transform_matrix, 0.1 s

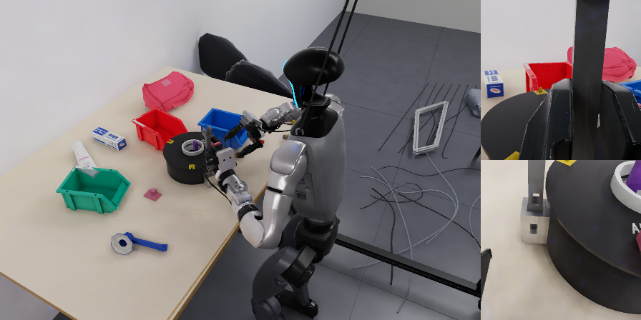R 263 -28 102, 43 84 -33, 90 -42 12, 81. L 284 77 147, 87 -42 26, -43 -90 -1, 14. Camera -285 827 881, 40 -66 -64, -85 -52 0
right matrix: 0.039 0.902 0.431 0.263 0.349 -0.416 0.840 -0.028 0.936 0.117 -0.331 0.102; gripper: 0.081
left matrix: -0.241 -0.429 0.871 0.284 0.108 -0.903 -0.415 0.077 0.965 -0.006 0.264 0.147; gripper: 0.014

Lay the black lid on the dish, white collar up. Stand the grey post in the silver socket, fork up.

right matrix: 0.040 0.902 0.429 0.263 0.349 -0.415 0.840 -0.028 0.936 0.116 -0.332 0.102; gripper: 0.082
left matrix: -0.240 -0.429 0.871 0.284 0.108 -0.903 -0.416 0.077 0.965 -0.006 0.263 0.147; gripper: 0.000
